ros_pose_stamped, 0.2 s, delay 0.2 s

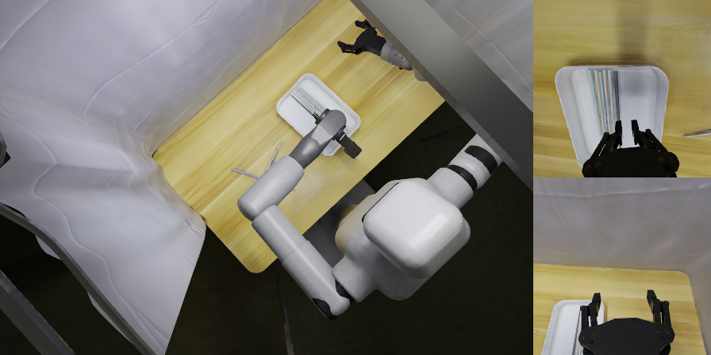R 471 -325 332, 81 8 -58, 12 -99 2, 72. L 316 -135 87, 0 -14 -99, -11 98 -14, 15. Camera 295 177 1457, 3 -3 -100, -68 -73 0
right_pose: {position: {x: 0.4713, y: -0.3250, z: 0.3325}, orientation: {x: -0.888, y: -0.057, z: -0.457, w: 0.015}}
right_gripper: {position: 0.0724}
left_pose: {position: {x: 0.3163, y: -0.1351, z: 0.0871}, orientation: {x: 0.054, y: -0.996, z: 0.072, w: 0.005}}
left_gripper: {position: 0.0155}

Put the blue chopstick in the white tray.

right_pose: {position: {x: 0.4713, y: -0.3250, z: 0.3324}, orientation: {x: -0.888, y: -0.057, z: -0.457, w: 0.016}}
left_pose: {position: {x: 0.3220, y: -0.0834, z: 0.0849}, orientation: {x: 0.086, y: -0.995, z: 0.057, w: 0.009}}
left_gripper: {position: 0.0158}
